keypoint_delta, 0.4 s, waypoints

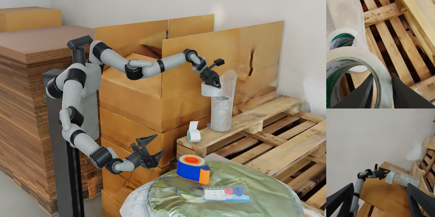R -18 626 1320, 77 -33 55, 40 92 -1, 68. L 287 578 1935, 64 72 25, 36 1 -93, 24. Camera 874, 0 34 94, 100 0 0

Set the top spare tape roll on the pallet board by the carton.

R500500500499495501503503501 L493484485493497524509498480
